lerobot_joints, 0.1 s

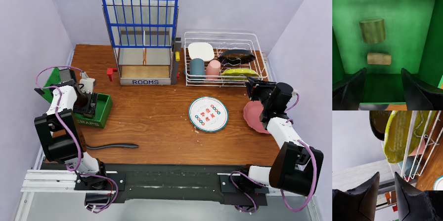R joints -14 74 37 19 -15 86, 404 -326 199, 96 1 -29, -29 0 -96, 24. L joints 18 92 62 -44 9 27, 296 394 57, 32 -8 -94, -16 -99 2, 56. Camera -168 68 934, 49 -3 -87, 1 -100 5
{"right_j1.pos": -13.9, "right_j2.pos": 74.5, "right_j3.pos": 37.3, "right_j4.pos": 19.1, "right_j5.pos": -14.5, "right_j6.pos": 85.9, "right_grip.pos": 28, "left_j1.pos": 18.4, "left_j2.pos": 91.7, "left_j3.pos": 62.1, "left_j4.pos": -43.9, "left_j5.pos": 9.2, "left_j6.pos": 27.1, "left_grip.pos": 65}

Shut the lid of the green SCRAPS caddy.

{"right_j1.pos": -13.9, "right_j2.pos": 74.5, "right_j3.pos": 37.3, "right_j4.pos": 19.1, "right_j5.pos": -14.5, "right_j6.pos": 85.9, "right_grip.pos": 28, "left_j1.pos": 21.3, "left_j2.pos": 82.5, "left_j3.pos": 69.5, "left_j4.pos": -52.3, "left_j5.pos": 13.4, "left_j6.pos": 25.5, "left_grip.pos": 66}
